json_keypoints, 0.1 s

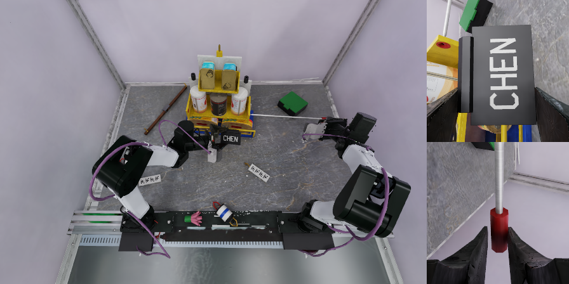R 381 -427 156, 86 19 -47, 49 -4 87, 15. L 322 -7 131, 20 -96 -18, -58 3 -81, 64. Camera -108 16 857, 49 3 -87, 1 -100 -3
{"right": {"points": [277.9, -449.3, 213.3, 372.7, -426.3, 141.3, 389.6, -427.8, 171.5]}, "left": {"points": [297.8, 108.1, 152.5, 297.6, -6.3, 97.2, 346.6, -8.5, 165.1]}}

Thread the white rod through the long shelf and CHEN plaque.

{"right": {"points": [277.3, -449.3, 212.8, 375.9, -428.7, 146.9, 385.7, -429.7, 164.3]}, "left": {"points": [297.8, 108.1, 152.4, 309.7, -6.9, 113.9, 334.6, -8.0, 148.6]}}
